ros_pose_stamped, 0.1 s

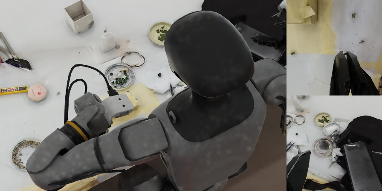R 162 -280 192, 74 32 -59, 35 -93 -6, 82. L 153 165 43, 0 -12 -99, -100 -7 0, 3. Camera -257 262 1068, 40 -20 -89, -45 -89 0
right_pose: {position: {x: 0.1624, y: -0.2801, z: 0.1917}, orientation: {x: -0.880, y: -0.146, z: -0.439, w: 0.109}}
right_gripper: {position: 0.0818}
left_pose: {position: {x: 0.1526, y: 0.1649, z: 0.0435}, orientation: {x: 0.729, y: -0.682, z: 0.044, w: 0.044}}
left_gripper: {position: 0.0032}

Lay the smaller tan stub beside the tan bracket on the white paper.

right_pose: {position: {x: 0.1624, y: -0.2801, z: 0.1918}, orientation: {x: -0.880, y: -0.146, z: -0.439, w: 0.108}}
left_pose: {position: {x: 0.1442, y: 0.1447, z: 0.0323}, orientation: {x: 0.712, y: -0.700, z: 0.040, w: 0.049}}
left_gripper: {position: 0.0000}
